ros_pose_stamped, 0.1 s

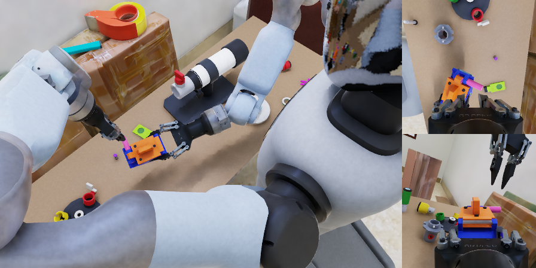R 391 152 607, 39 91 -16, 88 -32 35, 60. L 430 200 699, -4 -28 -96, 100 -5 -3, 26. Camera -15 357 1415, 36 -37 -86, -72 -70 0
right_pose: {position: {x: 0.3910, y: 0.1522, z: 0.6065}, orientation: {x: -0.552, y: -0.525, z: -0.596, w: 0.253}}
right_gripper: {position: 0.0600}
left_pose: {position: {x: 0.4303, y: 0.1995, z: 0.6985}, orientation: {x: 0.715, y: 0.684, z: -0.114, w: 0.087}}
left_gripper: {position: 0.0259}

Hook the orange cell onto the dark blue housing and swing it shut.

right_pose: {position: {x: 0.3895, y: 0.1528, z: 0.6072}, orientation: {x: -0.550, y: -0.528, z: -0.596, w: 0.254}}
right_gripper: {position: 0.0191}
left_pose: {position: {x: 0.4321, y: 0.2031, z: 0.6963}, orientation: {x: 0.657, y: 0.737, z: -0.134, w: 0.079}}
left_gripper: {position: 0.0262}
